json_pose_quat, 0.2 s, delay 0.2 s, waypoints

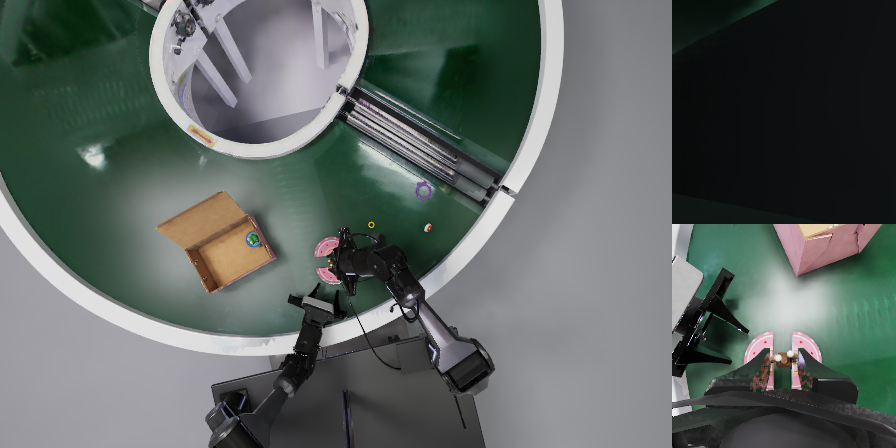R 328 -69 126, 9 52 -85, 99 -14 2, 27. L 251 -32 28, 74 -45 -51, 53 85 3, 48. Camera 380 -85 1189, 4 -2 -100, -26 -97 1
{"right": {"position": [0.328, -0.069, 0.126], "rotation": [0.175, -0.723, -0.633, -0.213], "gripper": 0.027}, "left": {"position": [0.251, -0.032, 0.028], "rotation": [0.480, 0.248, 0.832, -0.126], "gripper": 0.048}}

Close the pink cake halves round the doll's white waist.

{"right": {"position": [0.327, -0.071, 0.123], "rotation": [0.183, -0.726, -0.630, -0.205], "gripper": 0.022}, "left": {"position": [0.251, -0.031, 0.028], "rotation": [0.479, 0.248, 0.832, -0.127]}}
